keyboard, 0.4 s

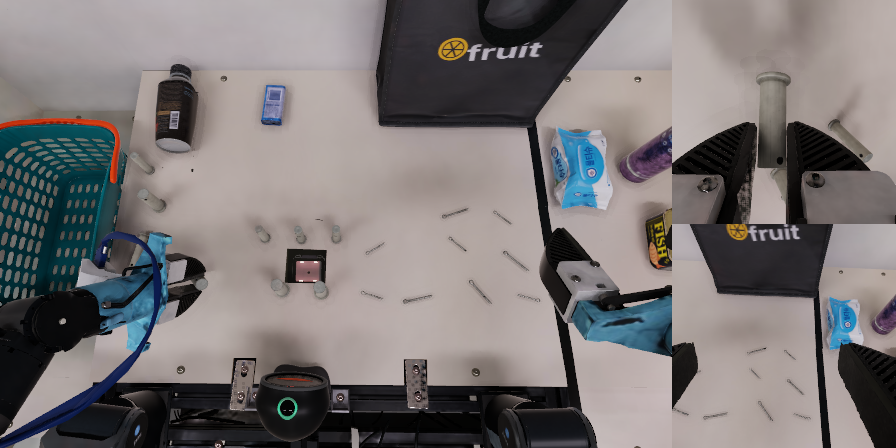R 259 360 90, -1 64 77, 100 -2 3, 96. L -229 624 96, 28 90 32, 26 -40 88, 19. Camera 691, -1 96 29, 100 1 0

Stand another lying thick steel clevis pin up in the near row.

L> d16 r5 s6 k7 q9 l12 x19
